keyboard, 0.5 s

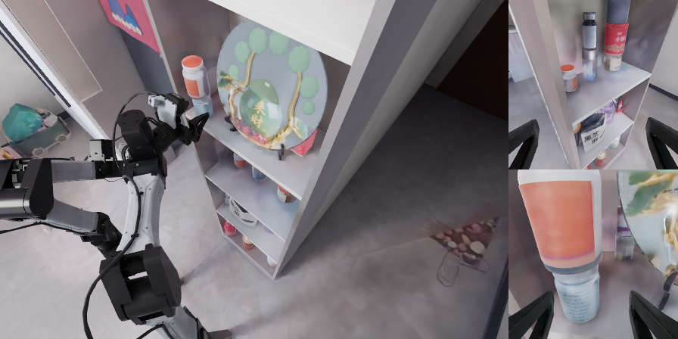R -164 493 503, 56 5 83, 82 4 -56, 71. L -337 736 475, 96 19 19, 19 -1 -98, 98. Camera 921, 0 85 53, 100 0 0

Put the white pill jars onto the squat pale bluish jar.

R> d17 f2 w28 x1
